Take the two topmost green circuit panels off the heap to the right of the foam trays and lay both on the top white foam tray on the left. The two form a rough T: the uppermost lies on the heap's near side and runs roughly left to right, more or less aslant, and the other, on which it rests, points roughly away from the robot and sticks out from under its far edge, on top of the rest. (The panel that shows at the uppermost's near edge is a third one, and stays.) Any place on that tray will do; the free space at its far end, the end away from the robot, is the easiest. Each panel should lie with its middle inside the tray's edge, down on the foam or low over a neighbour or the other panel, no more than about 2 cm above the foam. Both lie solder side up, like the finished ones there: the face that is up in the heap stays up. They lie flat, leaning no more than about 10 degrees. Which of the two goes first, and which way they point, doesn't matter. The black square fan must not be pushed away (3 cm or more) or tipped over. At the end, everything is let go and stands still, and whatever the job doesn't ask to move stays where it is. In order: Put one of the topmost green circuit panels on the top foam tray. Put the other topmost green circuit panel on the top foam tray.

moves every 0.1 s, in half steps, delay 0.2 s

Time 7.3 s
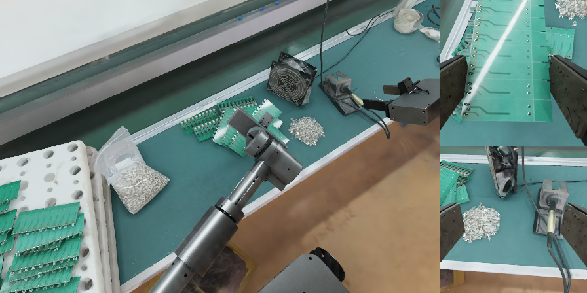C560 R606652379454562563581501558078e692628259 L521664362512576564580531448059e466624237

L408432456501478496500
L400450450501478496500
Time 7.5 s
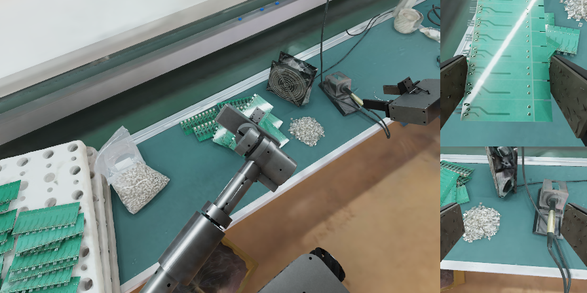C560 R606652379454562563581501558078e692628259 L510654357508576565585529455059e459624233

L395462447501478496500
R477500501 L389476445499476494500e469524442
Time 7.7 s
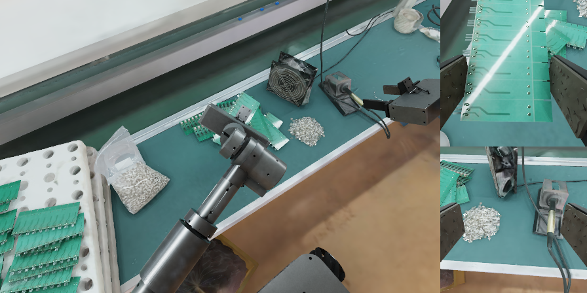C560 R606652379454562563581501558078e692628259 L503650353505575565587528460059e456625230

R454500498 L389482445499476494500e475524439
R424496496494502501500 L390486443500474493500
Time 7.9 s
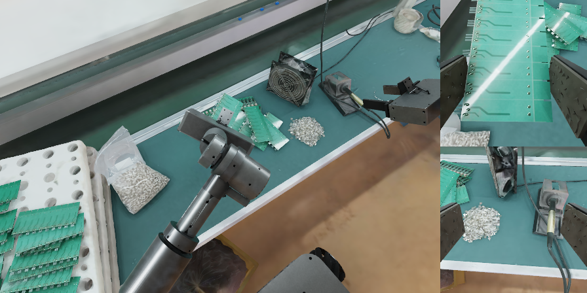C560 R605652379455563564582500557078e690629260 L491646347501575566591527468059e452627224

R406496495489504502500 L389484445502474494500
R390492493485504504500 L388486447501474496500
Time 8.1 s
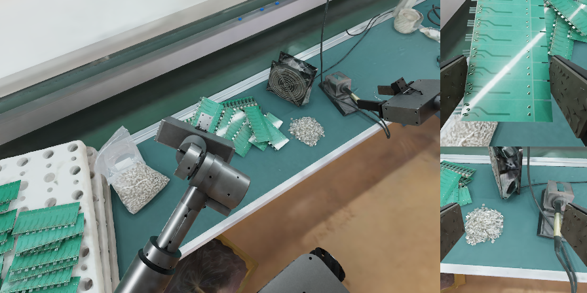C560 R595652378456565562582502557078e679636263 L477644340496575566595524479059e448629217

R386494493482506501500 L387488448499474494500
R382494497479506502500 L387490451500474493500
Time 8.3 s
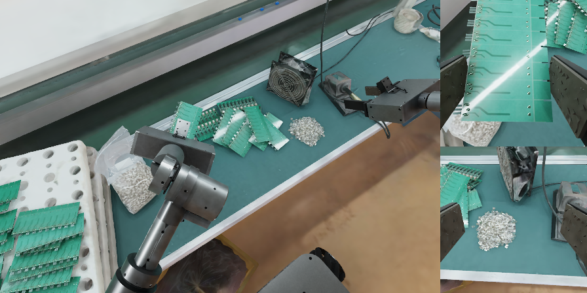C560 R587652378456567560583505555078e670640267 L468643336492575565596523486059e446630212

R383494500480506503500e383530590 L385492454502476494500
R384500509479508502500e398518596 L382494457501476496500
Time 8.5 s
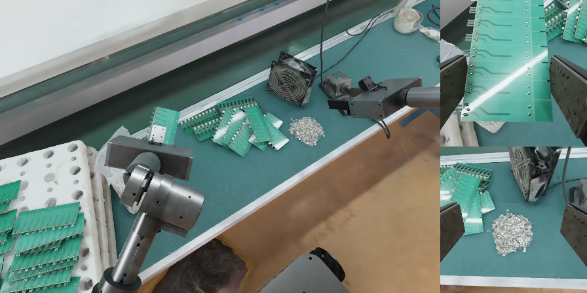C560 R575652377458572555585509553078e656645275 L456641331487575565598520496059e443630207

R386506515479506502500 L381496459499476494500
R389512525479506502500 L380498463500476493500e488502466
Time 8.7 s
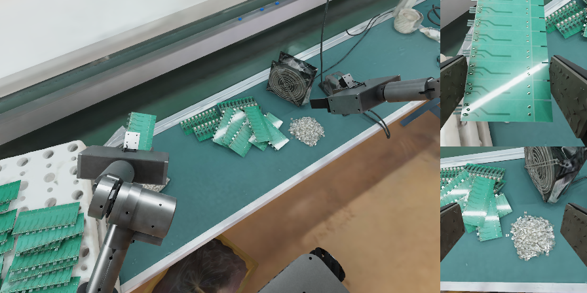C560 R561653378459577549586515548078e641647286 L441640326482575563598518507059e440630201

R395522534477508501500e412488589 L381502466502476494500e490500470
R406532550479508502500e431484593 L380506471501478496500
